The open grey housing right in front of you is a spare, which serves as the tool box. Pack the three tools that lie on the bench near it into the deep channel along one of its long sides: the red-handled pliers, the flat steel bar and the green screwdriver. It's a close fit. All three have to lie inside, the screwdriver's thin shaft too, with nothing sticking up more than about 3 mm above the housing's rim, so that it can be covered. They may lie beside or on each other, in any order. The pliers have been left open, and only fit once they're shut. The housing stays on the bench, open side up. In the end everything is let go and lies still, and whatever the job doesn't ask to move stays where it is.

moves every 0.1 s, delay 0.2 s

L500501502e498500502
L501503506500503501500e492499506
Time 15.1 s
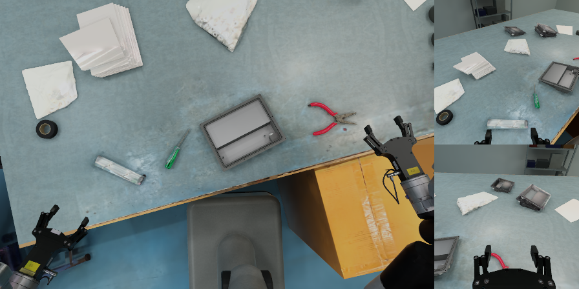C586 R600671275473530592596498529070e601694150 L412667222530557576593500463070e420634099

L502507512501508502500e483498513
L503512518501512504500e476497521
L505517523501515505500e470496528
L509521526500518506500e467495535
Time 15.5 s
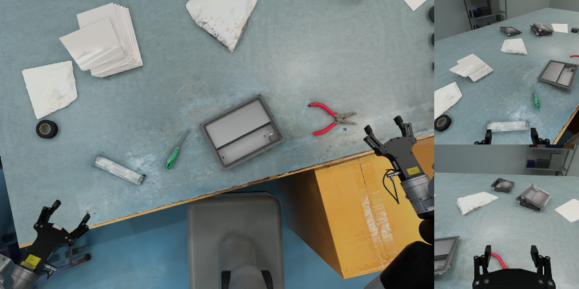C586 R600671275473530592596498529070e601694150 L413669226534557574590503456070e416634103

L512527527499520507500e465494542
L516533527499523509500e466493549
L518538524498526510500e468491555
L519542521497529511500e471490561
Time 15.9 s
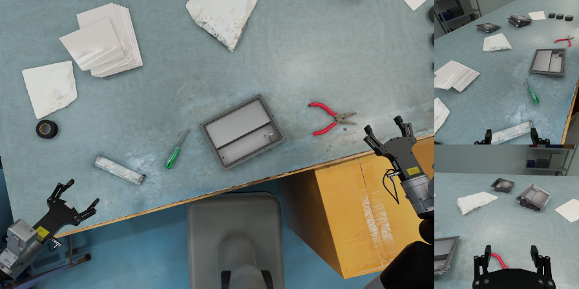C586 R600671275473530592596498529070e601694150 L416679236547561564575511434070e403631118

L517545517496530513500e477489566
L515546512495531514500e483488567
L511544506494531514500e490488567
L506541503493531515500e496488566
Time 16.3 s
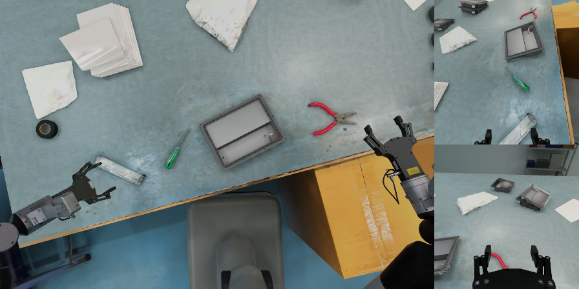C586 R600671275473530592596498529070e601694150 L423696243557572539539518410070e393628141

L500539500493530516500e502489563
L496534499493529515500e507489558
L490524501494526514500e510488551
L489517502495523513500e512491543
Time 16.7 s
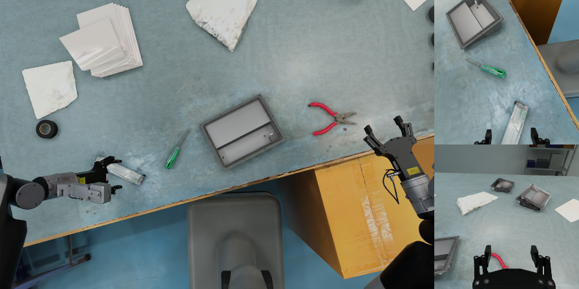C586 R600671275473530592596498529070e601694150 L424713243550586508493513401070e392623166

L488513501495519511500e511493534
L490508502497513508500e510495525
L494505501498507505500e506497515
L497502501499503502500e503499506
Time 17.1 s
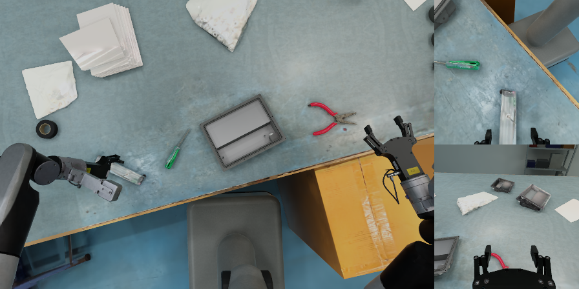C586 R600671275473530592596498529070e601694150 L421719243536593489464503407070e395620181

hold
hold
hold
hold
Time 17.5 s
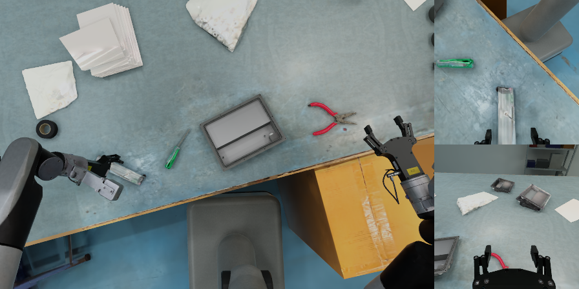C586 R600671275473530592596498529070e601694150 L419720244531594486458500409070e397619185

L502504503500501500486
L504508504500501500486
L506509504500501500490
L503510502e506495511
L501510501e506494511
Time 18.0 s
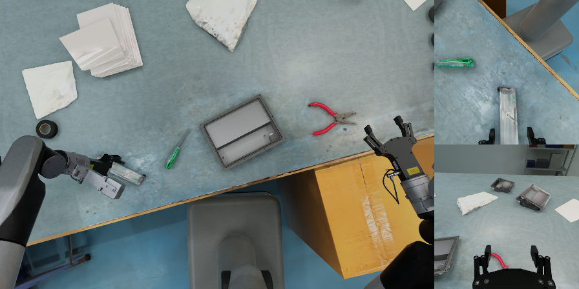C586 R600671275473530592596498529070e601694150 L420722245531594485457500410057e398619187

L499509500
L500505501
L500502499500500500460
L500501500500500500460
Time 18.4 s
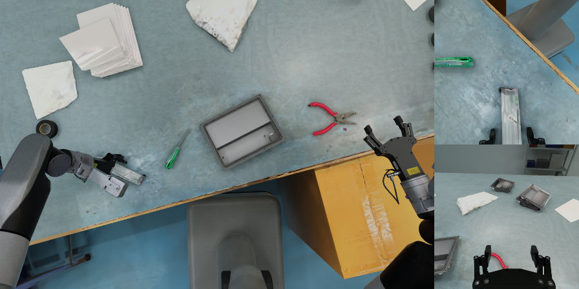C586 R600671275473530592596498529070e601694150 L420726245531594485457500410056e399618191

L500500500500499500460
L500500500500499500467
L500500500500500500467
L500500499500500500467
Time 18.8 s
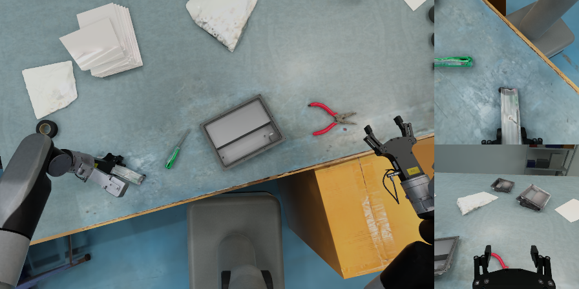C586 R600671275473530592596498529070e601694150 L420726245531594485457500410033e399618191

L500494499
L500488500
L500484502
L501484502
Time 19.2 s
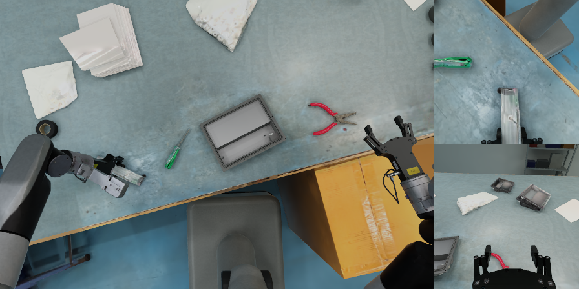C586 R600671275473530592596498529070e601694150 L420725245531594485457499410033e399618190

L501484502
L501490502
L501495502e501494501
L501498501e502495502
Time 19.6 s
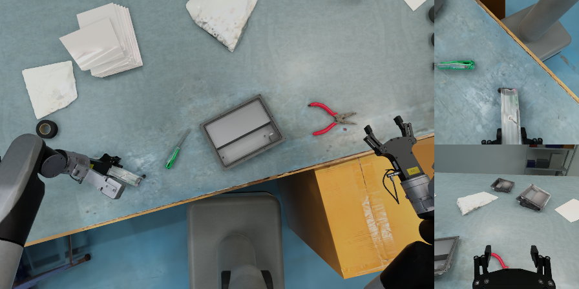C586 R600671275473530592596498529070e601694150 L420719245530594485457499410033e398616188

L501498502
L502499502
hold
hold
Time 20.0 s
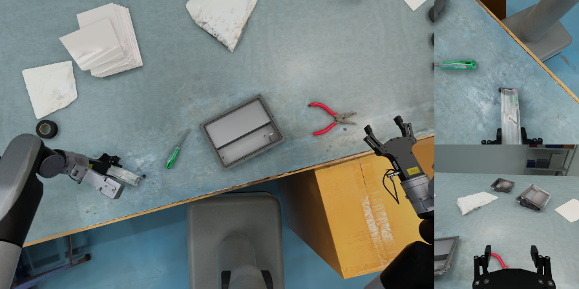C586 R600671275473530592596498529070e601694150 L420719245530594485457500410033e398615188

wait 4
L499499500e500499499
L498496502501498500490e499497497
L497493504502496501490e498495494
L495490504503494502490e497493491
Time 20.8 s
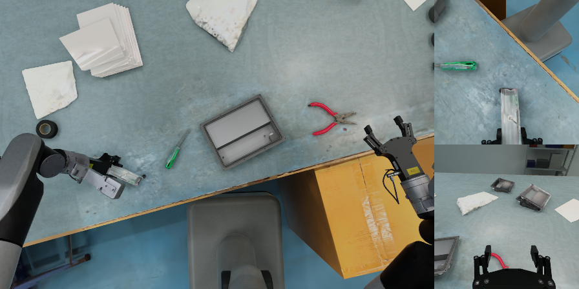C586 R600671275473530592596498529070e601694150 L420719245531594485457500410033e398615188

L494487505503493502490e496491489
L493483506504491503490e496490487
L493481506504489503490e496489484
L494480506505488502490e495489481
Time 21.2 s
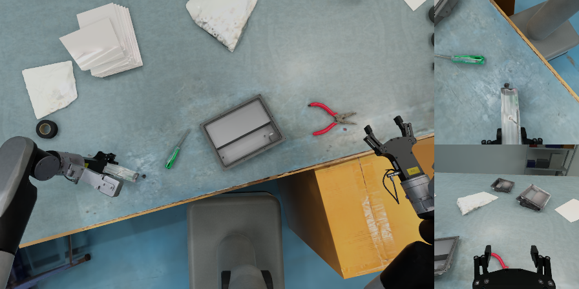C586 R600671275473530592596498529070e601694150 L419715247529595491464502407033e398612185

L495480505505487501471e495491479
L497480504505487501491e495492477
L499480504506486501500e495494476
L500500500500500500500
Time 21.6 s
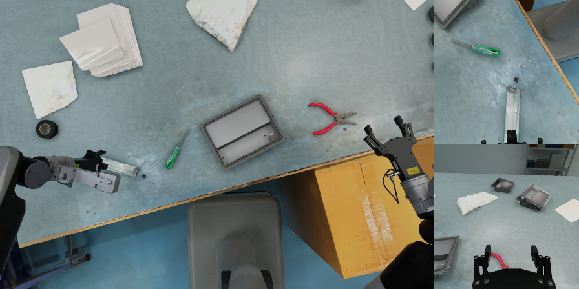C586 R600671275473530592596498529070e601694150 L416707249526597503483507402000e396607178

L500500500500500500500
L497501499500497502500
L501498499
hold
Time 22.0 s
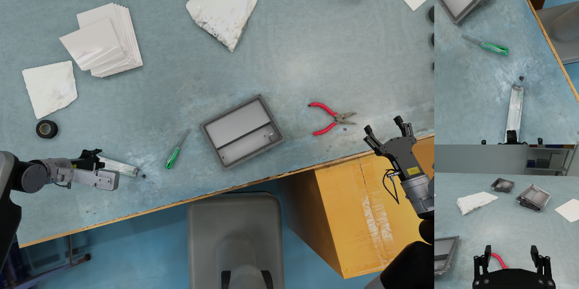C586 R600671275473530592596498529070e601694150 L415704250525597507489510401000e396605176

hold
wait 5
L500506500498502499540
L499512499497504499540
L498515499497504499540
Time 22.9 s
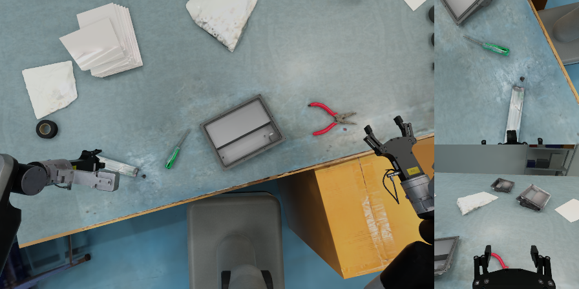C586 R600671275473530592596498529070e601694150 L415704250525597508490511401000e395606174

L499515499497504499528
L499515499497505499515e502509513
L500514499497505499507e501511510
L500515498497504499500
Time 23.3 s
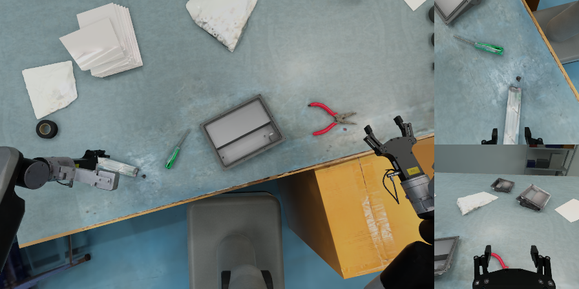C586 R600671275473530592596498529070e601694150 L415709250527596502483507402051e397606180

L500515498497504499500
L500515500497504499500
L500515500497504499500
L500515499497505499500e502514511
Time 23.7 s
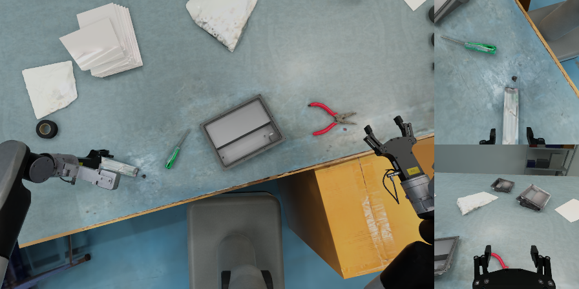C586 R600671275473530592596498529070e601694150 L415715249529596496478503403055e398609185

L500511499498503499500e500515505
L500512499
L500513500499501500500
L500512500
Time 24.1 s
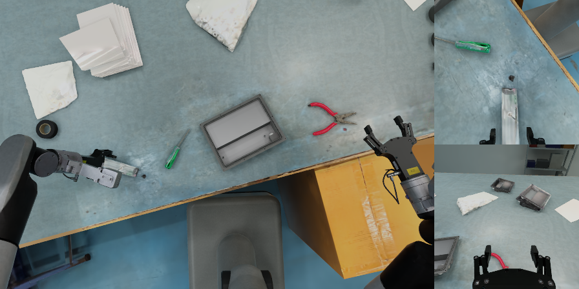C586 R600671275473530592596498529070e601694150 L415720249530595492473500404055e399613189

L501510501
L501509500e499509501
L501509501e499509501
L500506500500500499460
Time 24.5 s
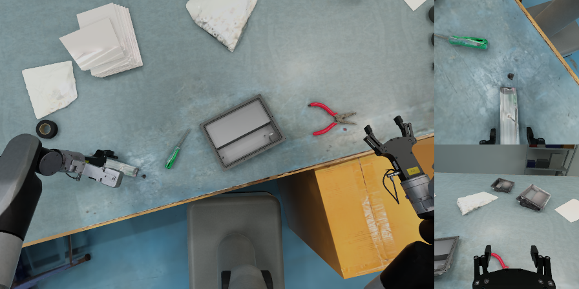C586 R600671275473530592596498529070e601694150 L415724248529595491472499404055e400615191

L500502500500500500460
L501501500500500500460
L501501500500500500467
L501501500500500500467
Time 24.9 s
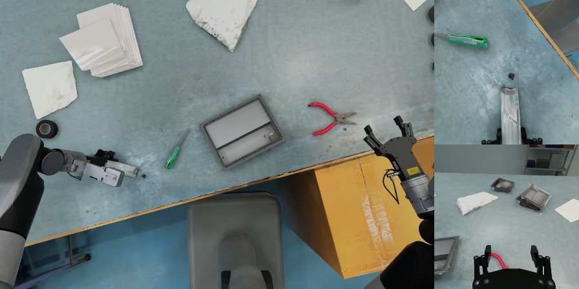C586 R600671275473530592596498529070e601694150 L415726249530595491472500404033e400617191

L501501500500500500467
L500495499
L500489499
L500484501
L500483503
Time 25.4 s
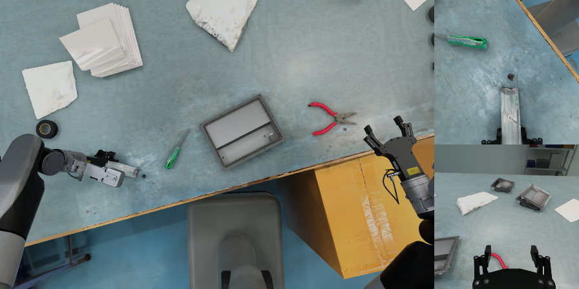C586 R600671275473530592596498529070e601694150 L415725248529595491472499404033e400616191

L500484502
L500490502
L500495502
L500498501
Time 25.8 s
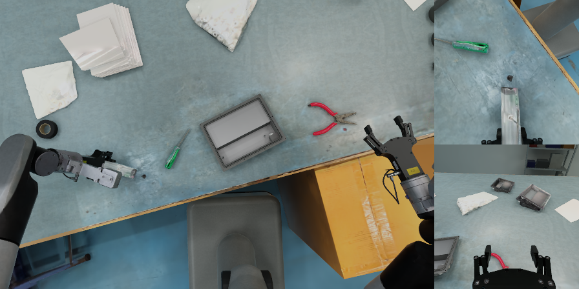C586 R600671275473530592596498529070e601694150 L415720248529595491472499404033e399614188

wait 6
L500499501e500499500
L499496502501498500490e500498498
L498493503502496501490e499495495
L497489505502495501490e498493493
L496485506503494502490e497491491
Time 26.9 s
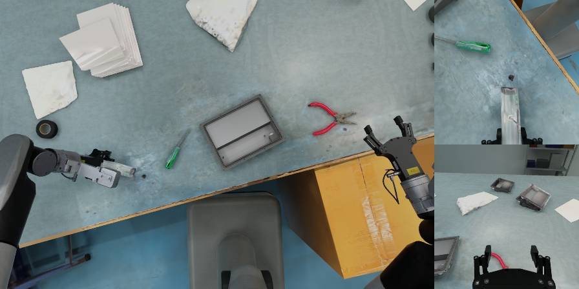C586 R600671275473530592596498529070e601694150 L415718249529595492474500403033e398613187

L495482506504492502490e496489487
L496480506504490501490e496489484
L497479506505488501490e496489482
L498478505505488501490e495490480
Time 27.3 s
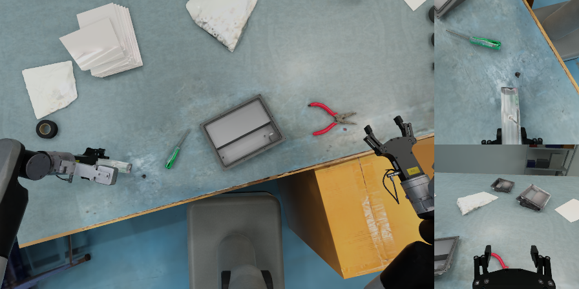C586 R600671275473530592596498529070e601694150 L413712251527596499484503401033e397610183

L500477504505488500490e495492478
L502477504505487500490e495494477
L505479502505486499490e495496476
L509479501505487498490e495499475
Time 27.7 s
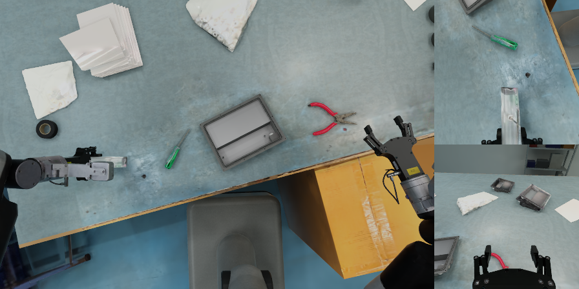C586 R600671275473530592596498529070e601694150 L412704252525596509502509400033e395606175

L512480500505487497490e495502476
L516481500505488496490e496505477
L520483499504489495490e496508479
L524484499503490495490e496510482
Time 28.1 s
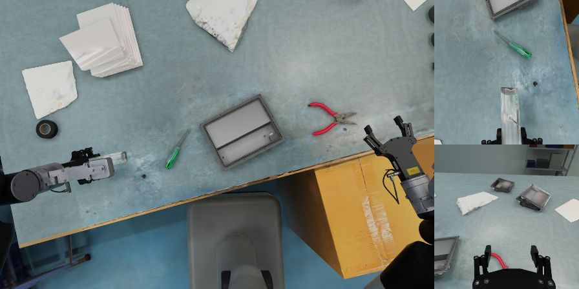C586 R600671275473530592596498529070e601694150 L415697252524595519522514403033e393606166

L527484499503491495490e497512485
L529484498503493495490e497513487
L531485497502494495490e497514490
L532486497502495496490e498514493
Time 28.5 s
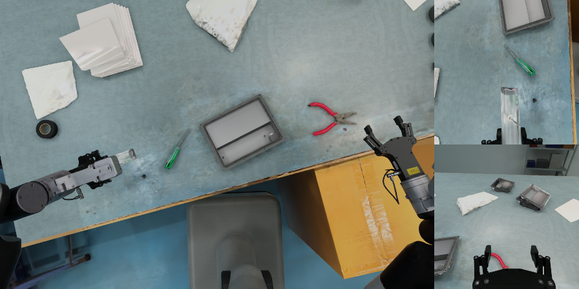C586 R600671275473530592596498529070e601694150 L425691250527593526537515408033e392610159

L531486496502496496490e498513495
L530487496501498496490e499513498
L528487496501499497490e499512500
L527489494e499510501
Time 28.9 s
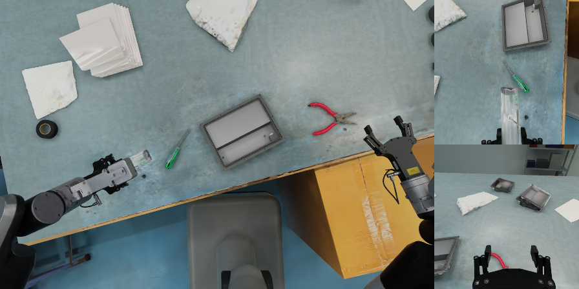C586 R600671275473530592596498529070e601694150 L437687248530591529544514411033e391616156

L523490495501500499490e499508502
L519492495e500507502
L515493496e500506502
L512494497e500504502
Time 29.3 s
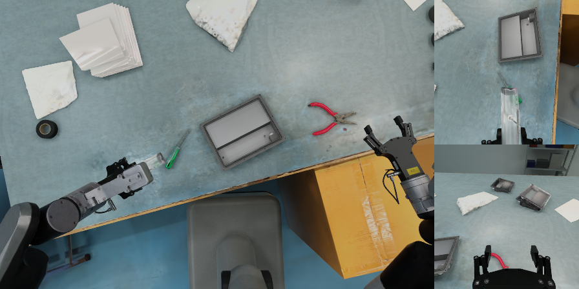C586 R600671275473530592596498529070e601694150 L446683246532590530546513412033e391619156

L507497499e500502501
L503499499e500501500
hold
hold
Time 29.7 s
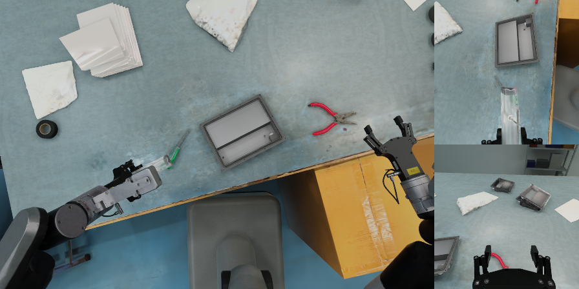C586 R600671275473530592596498529070e601694150 L450681245532590530546513412033e391621157

hold
hold
L502501501500499498490e500501501
L508504504499498495490e500506505
L516505508497498491490e500514512
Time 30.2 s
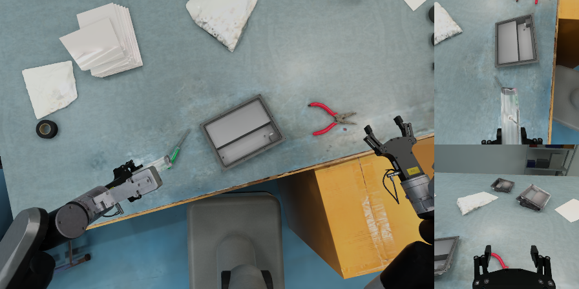C586 R600671275473530592596498529070e601694150 L451681244532590530546513412033e391622157

L528508512496498487490e501521520
L538511515495498485490e503526527
L547514514492499484490e506528535
L556514515490501483490e511527543
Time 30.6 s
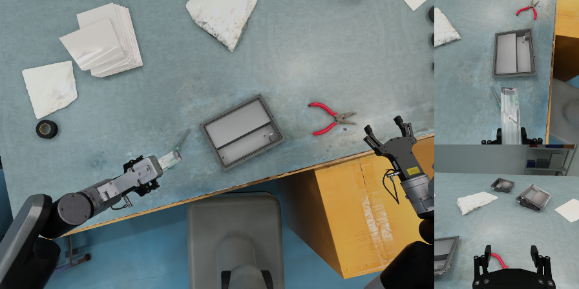C586 R600671275473530592596498529070e601694150 L459684248544586527550502413033e391627163

L563513515489502485490e516524549
L568514512488503488490e521518554
L570515507488505492490e527511558
L568518504488506497490e533503560
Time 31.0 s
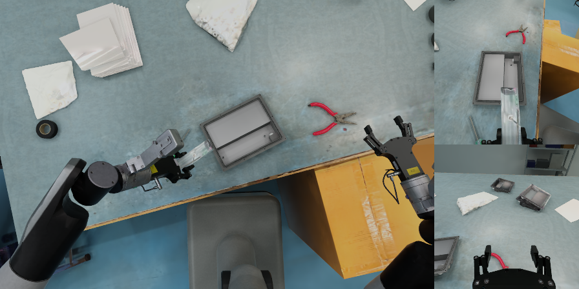C586 R600671275473530592596498529070e601694150 L482690253562577515548478415033e396637180

L563519501489507502490e538494560
L555521500491507507490e543485557
L543522501493506511490e546477551
L531523504496505515490e547471545
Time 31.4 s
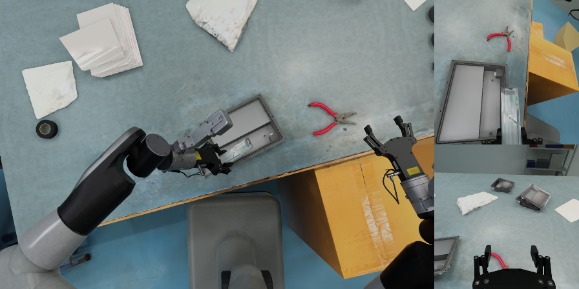C586 R600671275473530592596498529070e601694150 L505697254566575498541462417033e407638200

L519521510499504517490e548468537
L509517514502503518490e546466529
L500513519504502518490e542467522
L494509521505501517490e538470515
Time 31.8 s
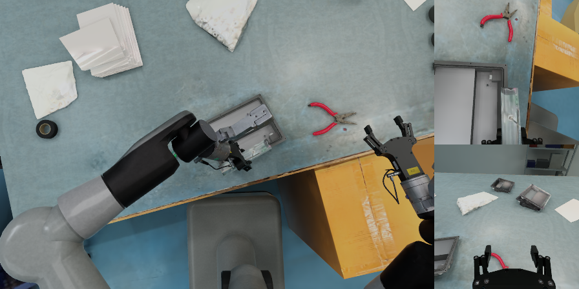C586 R600671275473530592596498529070e601694150 L519708256548587488544465417033e427627219

L492504521506500514490e531474510
L493501517505500510490e522480505
L495499511503500506490e514488503
L498499506502500503490e506495501
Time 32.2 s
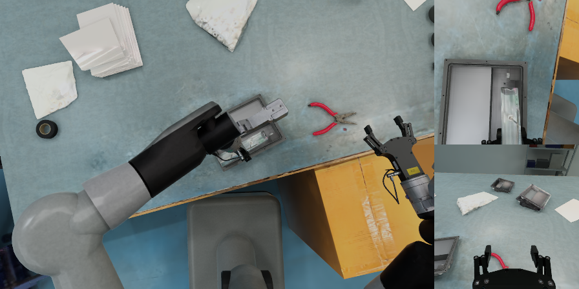C586 R600671275473530592596498529070e601694150 L517711263528596493549480415033e441616225

L499499503
hold
hold
hold
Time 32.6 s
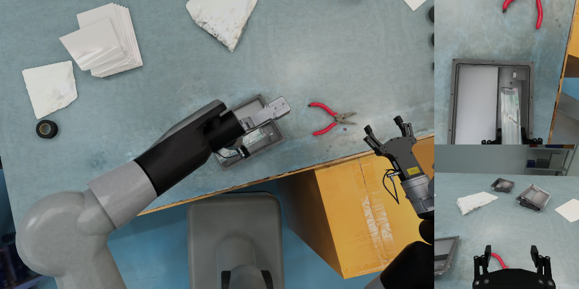C586 R600671275473530592596498529070e601694150 L516711265524597495550484415033e444614226

L501505500
L502509500
L502509499
L502509499499500501490e512493502
L502509500e514491502
L500508501
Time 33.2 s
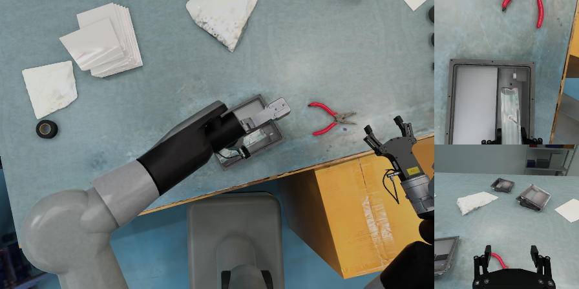C586 R600671275473530592596498529070e601694150 L517714264524597495550483415033e445615226

L501506502500497501490
L503505503500493502490
L505503503500495501490e509496501
L506502502e509494501
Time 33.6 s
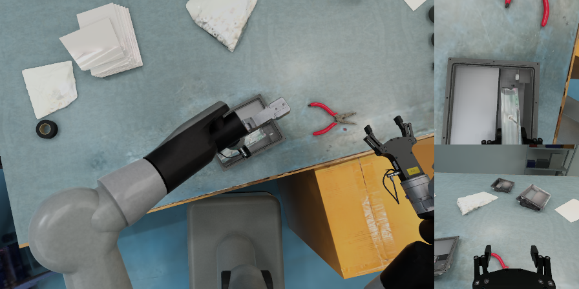C586 R600671275473530592596498529070e601694150 L517716265523597495552484416033e448613227

L503500503
L503500503501500499490
L504501502
L504501502
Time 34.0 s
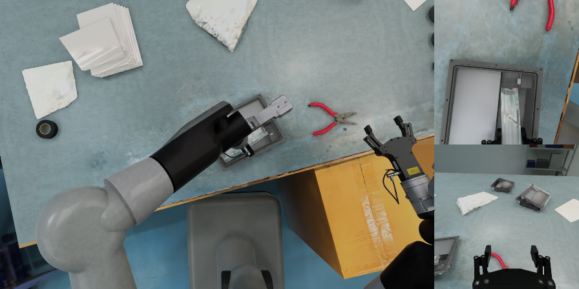C586 R600671275473530592596498529070e601694150 L519717266523597496555484418033e452613227

L503501502
L502502501501500498490
L501503500501500497490
L499504499501499497490
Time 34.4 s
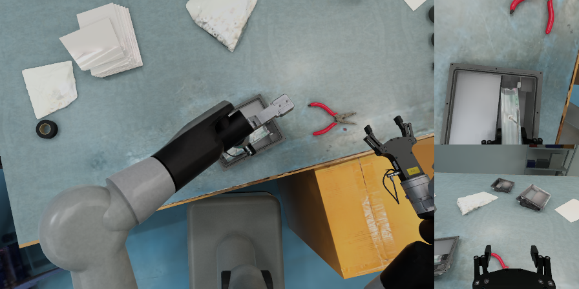C586 R600671275473530592596498529070e601694150 L521717266524597497555484418033e452613228

L499504499501499497490
L499504498501499497490
L499504499502499497490
L499504499
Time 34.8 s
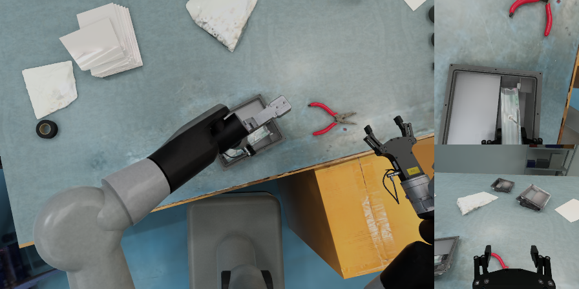C586 R600671275473530592596498529070e601694150 L521718266527596499555483418033e450614227

L499504498501500498490
L500504499501500497490
L499504499
L499503499
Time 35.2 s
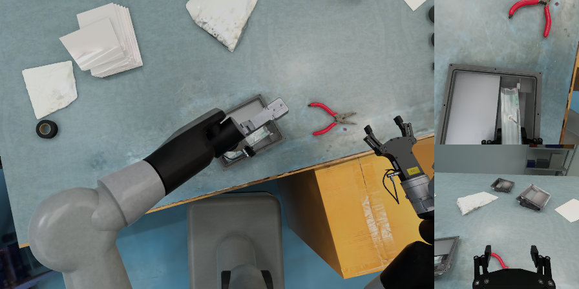C586 R600671275473530592596498529070e601694150 L521720266531595501555483418033e447615227

hold
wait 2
L499501500501500499514
hold
hold
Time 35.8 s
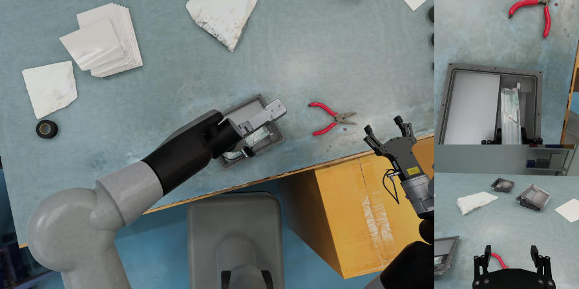C586 R600671275473530592596498529070e601694150 L521721266532595502555483418033e446616227

L499500501500500500496
hold
hold
hold
